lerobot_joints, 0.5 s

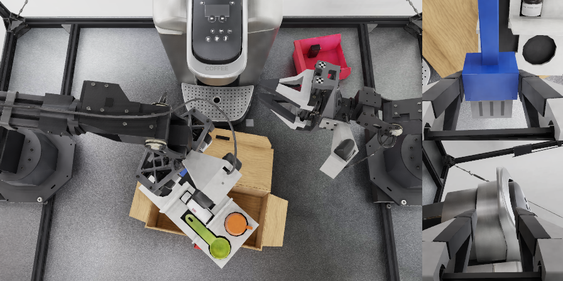R joints -5 -28 58 20 -29 -97, 69 -79 295, 25 97 -5, 19 0 98, 33. L joints -5 5 3 -1 80 34, -35 69 208, -1 -4 -100, -78 62 -2, 44. Camera -165 1 815, 27 2 -96, 1 -100 -2
{"right_j1.pos": -5.2, "right_j2.pos": -27.6, "right_j3.pos": 57.8, "right_j4.pos": 20.2, "right_j5.pos": -29.4, "right_j6.pos": -97.4, "right_grip.pos": 46, "left_j1.pos": -4.6, "left_j2.pos": 5.0, "left_j3.pos": 2.6, "left_j4.pos": -1.4, "left_j5.pos": 80.2, "left_j6.pos": 34.0, "left_grip.pos": 62}

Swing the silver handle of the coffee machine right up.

{"right_j1.pos": -2.2, "right_j2.pos": -23.2, "right_j3.pos": 56.1, "right_j4.pos": 28.0, "right_j5.pos": -35.5, "right_j6.pos": -109.2, "right_grip.pos": 46, "left_j1.pos": -5.5, "left_j2.pos": 4.8, "left_j3.pos": 7.6, "left_j4.pos": -2.0, "left_j5.pos": 75.0, "left_j6.pos": 36.5, "left_grip.pos": 44}
